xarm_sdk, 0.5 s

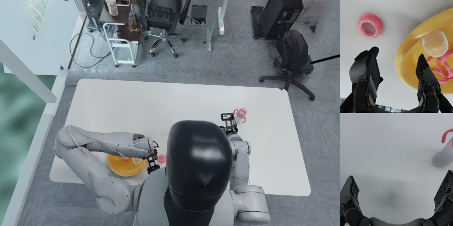R 454 -246 170, 80 12 -59, 14 -99 -1, 121. L 248 185 107, 5 -5 -100, -34 94 -6, 53. Camera -40 56 1288, 44 2 -90, 5 -100 1
right.set_servo_cartesian([453.5, -246.4, 169.6, -179.1, -53.6, 7.3])
right.set_gripper_position(850)
left.set_servo_cartesian([248.3, 184.7, 107.2, -176.4, 1.5, -160.2])
left.set_gripper_position(376)

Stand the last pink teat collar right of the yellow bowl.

left.set_servo_cartesian([248.1, 321.7, 122.3, -178.4, 6.6, -195.1])
left.set_gripper_position(450)
